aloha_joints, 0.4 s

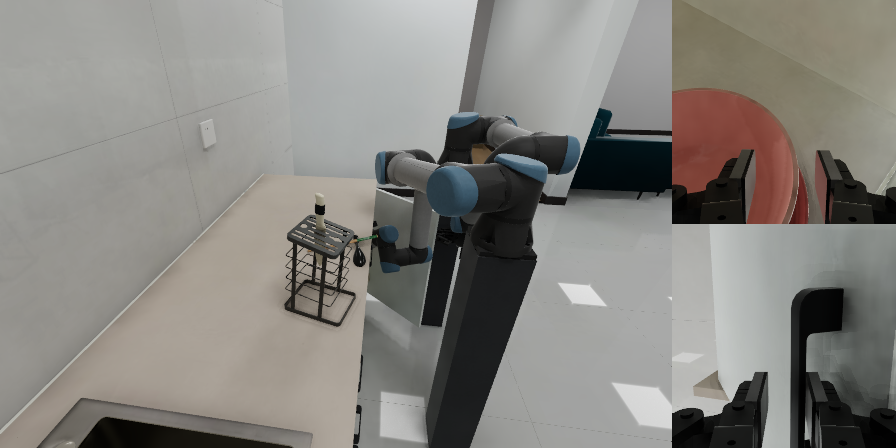R joints -84 -2 121 -119 -157 0, 77 -184 223, 96 -29 0, 29 96 0, 20. L joints -248 10 82 -233 -76 -10, 420 -201 116, 50 -61 -62, -78 -63 -2, 32. Camera 328 1123 952, 13 -87 -48, -99 -14 0
[-4.336, 0.181, 1.423, -4.062, -1.321, -0.176, 0.38, -1.462, -0.040, 2.109, -2.075, -2.744, -0.003, 0.24]

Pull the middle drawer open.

[-4.438, 0.213, 1.600, -4.281, -1.268, -0.240, 0.23, -1.462, -0.040, 2.109, -2.075, -2.744, -0.003, 0.24]
